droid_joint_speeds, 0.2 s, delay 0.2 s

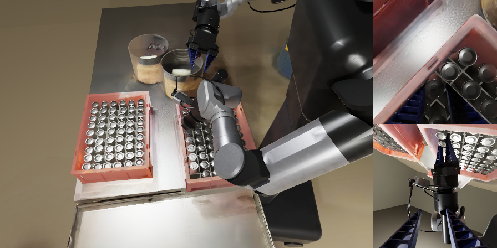R joints -14 -67 22 -87 -142 68 -32, 318 -186 278, 14 91 -40, -95 1 -31, 44. L joints -51 19 -69 -94 24 74 38, 345 -57 90, 38 -22 -90, -53 -85 -2, 35. Camera 296 468 860, 6 -57 -82, -99 -10 0

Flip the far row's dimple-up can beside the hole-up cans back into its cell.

[0.00, 0.00, 0.00, 0.00, 0.00, 0.00, 0.00, 0.56, -0.01, 0.04, 0.02, -0.14, 0.01, 0.11, -0.03, 0.66]
